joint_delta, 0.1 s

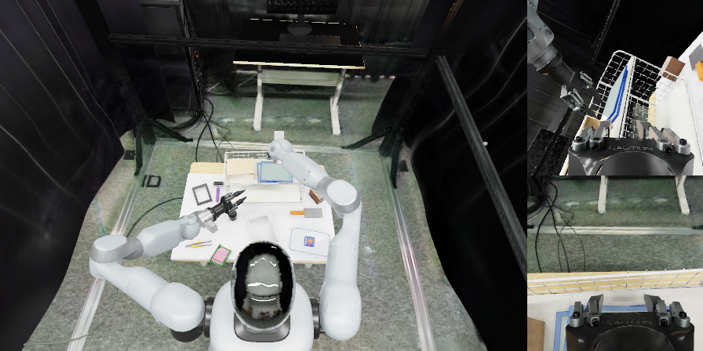R joints 37 79 -82 51 145 -33 44, 777 -64 227, 52 -1 -85, -2 -100 0, 59. L joints -13 -32 82 -93 -2 -18 -26, 573 91 207, 64 -75 -12, -38 -18 -91, 38. Camera -140 5 1406, 57 0 -82, 1 -100 1

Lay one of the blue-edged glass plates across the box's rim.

R500500500500500500500501 L512479483528586509456499
